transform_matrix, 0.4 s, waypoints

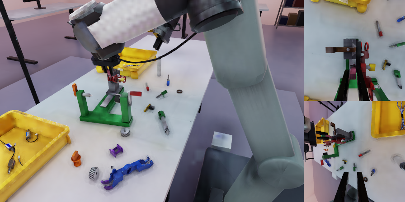R 291 -271 206, 25 56 -79, 1 -81 -58, 16. L 423 -28 156, 5 -25 -97, -98 -20 0, 13. Camera -87 676 538, 33 -77 -54, -92 -39 -1
right matrix: 0.969 0.010 0.248 0.291 -0.136 -0.814 0.564 -0.271 0.208 -0.580 -0.788 0.206; gripper: 0.016
left matrix: 0.196 -0.979 0.055 0.423 -0.946 -0.203 -0.254 -0.028 0.260 -0.002 -0.966 0.156; gripper: 0.013

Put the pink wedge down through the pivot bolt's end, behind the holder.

right matrix: 0.969 0.011 0.248 0.291 -0.135 -0.815 0.564 -0.271 0.208 -0.580 -0.788 0.206
left matrix: 0.194 -0.979 0.055 0.423 -0.946 -0.202 -0.253 -0.028 0.259 -0.003 -0.966 0.152; gripper: 0.000
